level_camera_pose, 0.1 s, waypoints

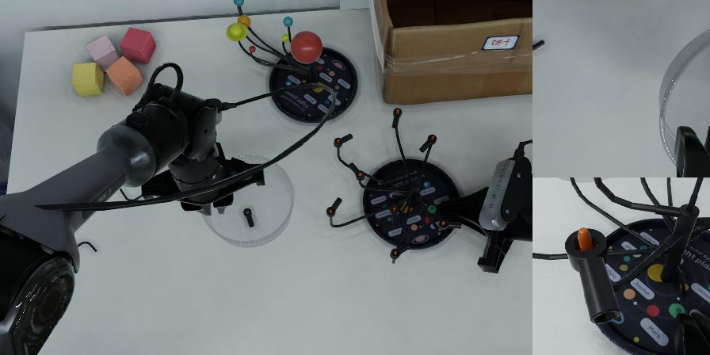R 144 868 332, -79 52 33, 39 1 92, 0. L -155 830 338, 0 100 -1, 100 1 10, 9. Camera 884, -10 91 41, 99 11 0
R536717333421552533539501592000 L461707335500600499600501510009

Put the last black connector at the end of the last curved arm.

R537718332422554532539501592000 L471708329499600501597501525008
